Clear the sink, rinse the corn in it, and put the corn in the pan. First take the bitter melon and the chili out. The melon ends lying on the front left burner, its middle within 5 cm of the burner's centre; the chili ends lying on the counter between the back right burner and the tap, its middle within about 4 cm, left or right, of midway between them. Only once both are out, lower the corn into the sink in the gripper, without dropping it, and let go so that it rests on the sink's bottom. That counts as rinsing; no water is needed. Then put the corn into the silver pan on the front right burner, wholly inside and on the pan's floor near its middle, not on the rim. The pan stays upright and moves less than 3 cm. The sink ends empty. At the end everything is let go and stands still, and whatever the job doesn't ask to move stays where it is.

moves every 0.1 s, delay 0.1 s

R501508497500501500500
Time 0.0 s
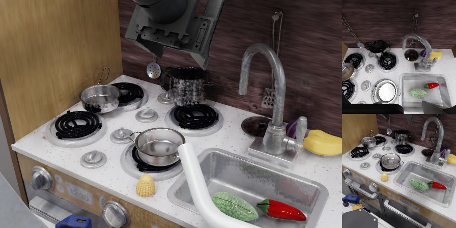C532 R504569395537566565587501450073

R502516494500502500500
R502528489500507501500
R502541483498512502500
R504546480497519504500
R505545478497523504500
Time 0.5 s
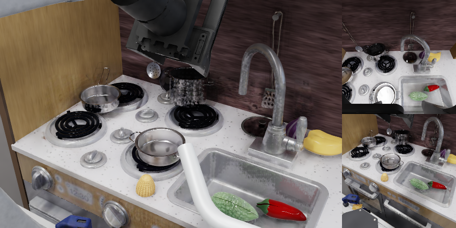C532 R505573395542562567584501446073

R506545480495527505500
R506547483493528506500
R510542489493529506500
R513541493493529507500
R514538496494529508495
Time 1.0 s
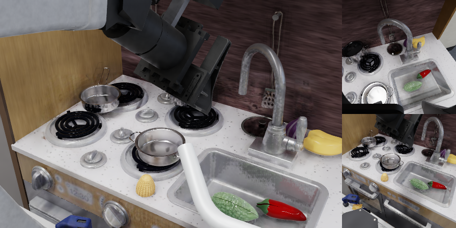C532 R508585391556566550564503424073

R514532498495529507495
R513528500496528508500
R513526501497528507500
R512527501497527508500
R513529500497527509500
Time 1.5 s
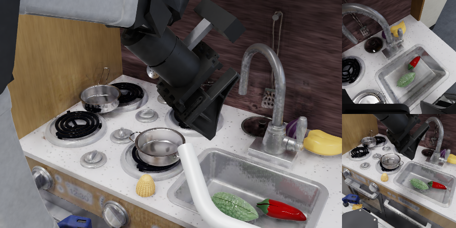C532 R512596391561575525536502407067

R512529501498527509495
R514529501499528509495
R514530500499528509500
R514531500499528509500
R513531500500527510500
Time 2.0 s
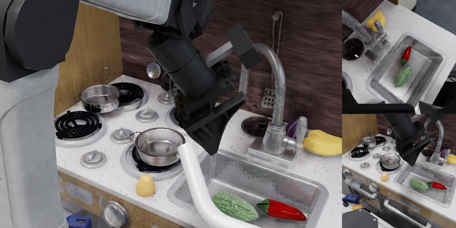C532 R516605393555583504506501400062

R513532501500527510500
R512532501501527511500
R509534503502526512500
R507536503503526512500
R506535502503524511500
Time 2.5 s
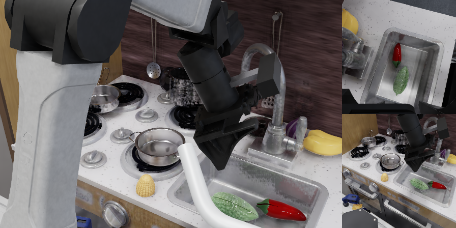C532 R522615394545589488473501404062

R502529501502519510500
R500526499502515509500
R499524499501512507500
R499524497500510507500
R498524496499508507500
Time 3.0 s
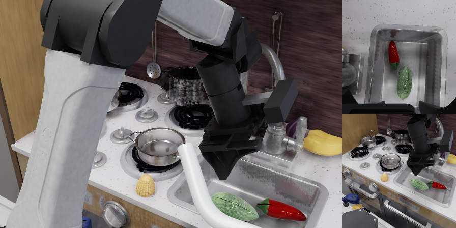C532 R525622396536592485455503411062

R498521496499507506500
R497520495499506506500
R497519495499505505500
R497521494499504505500
R496521493499504505500
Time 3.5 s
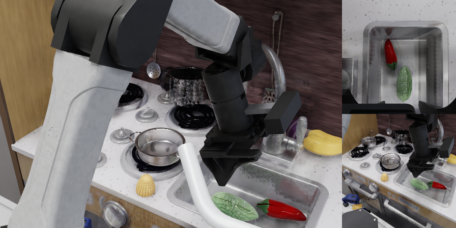C532 R526625396533593484450503414062

R495520492498503505500
R493519490496503505500
R492520490496502505500
R492519490496502505500
R492519490496502505500
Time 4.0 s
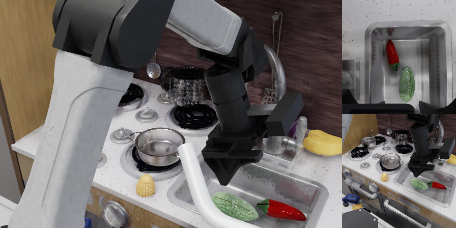C532 R527625397533593485448504415062

R493517490496502505500
R495511493498501503500
R497504496
hold
hold
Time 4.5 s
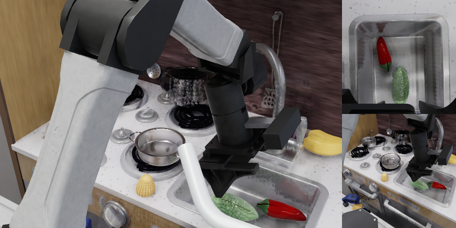C532 R524630394528594481447499415062

R501498501
R501498501
R501498501
R501498500
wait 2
R500498500
R500498500
R502503500
R503508500
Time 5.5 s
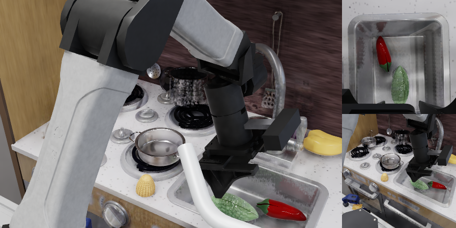C532 R524631394528594482447499415062

R504517498
R503523495
R501524493497500502500
R499525492496500503500
R499524493496499503500
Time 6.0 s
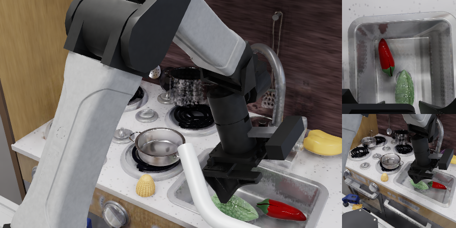C532 R527635395530594484445503416062

R500521494497499503500
R499520494497499503500
R498517495497498502500
R497517495497498502500
R497518495497498502500
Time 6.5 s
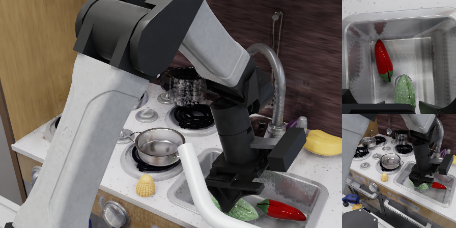C532 R528639394530594484444503417062

R498519494497498503500
R497516494496498503500
R497513494496498503500
R496510496497498502500
R497509496497498502500
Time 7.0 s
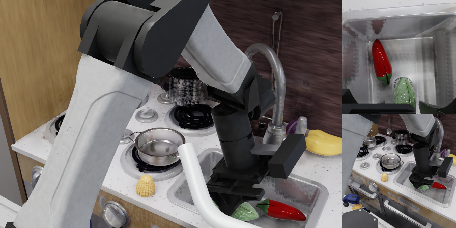C532 R529641393529594483444503417062

R496509496497498502500
R497509496497498502500
R497508497498498502500
R498505498
hold
